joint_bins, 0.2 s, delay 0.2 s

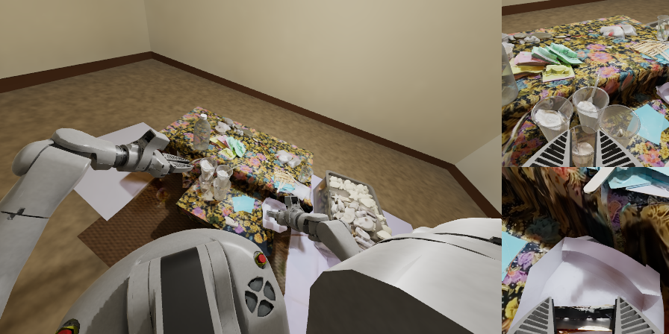R joints -89 -24 21 -112 35 -43 -3, 358 -466 21, 60 -11 -79, -19 -98 -1, 60. L joints 35 18 21 -108 9 48 -59, 540 -69 252, 32 -75 -58, -92 -39 0, 22. Base. Head -26 48. Camera 45 -1 767, 59 -43 -68, -37 -90 24

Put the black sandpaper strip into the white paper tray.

128 128 128 128 128 128 128 150 128 128 128 128 128 128 128 51 128 128 128 128 128
